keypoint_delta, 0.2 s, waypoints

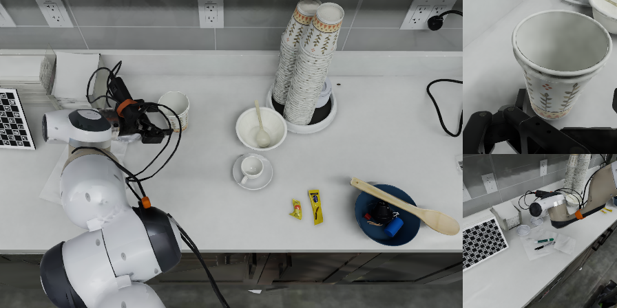R -186 998 625, 74 53 42, 50 -1 -87, 87. Camera 1075, 1 89 46, 100 -1 0

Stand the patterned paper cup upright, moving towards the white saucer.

R511506516498499503500501504
